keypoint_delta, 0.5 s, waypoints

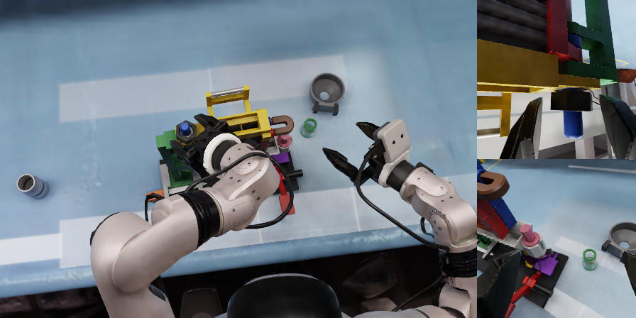R 185 764 256, -62 40 67, 77 20 60, 81. L -80 680 240, -59 59 56, -69 -1 -72, 47. Camera 952, 0 96 28, 100 0 0

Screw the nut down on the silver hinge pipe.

R499500500498498498505501502 L499499501528500530470499470
